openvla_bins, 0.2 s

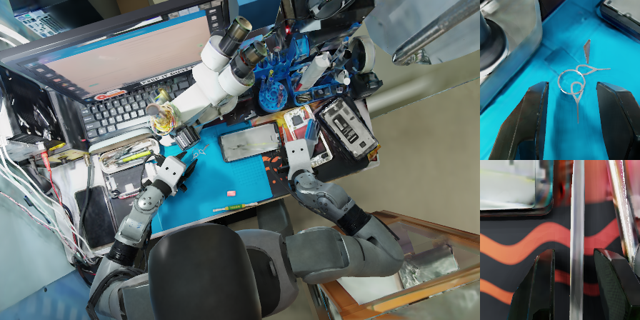R 133 -5 845, -12 -45 88, 98 -19 4, 22. L -131 -4 821, 49 -64 59, 80 60 -2, 28. Camera 851, 2 -4 -100

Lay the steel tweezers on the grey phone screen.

128 128 128 128 128 128 58 128 128 128 128 128 128 87
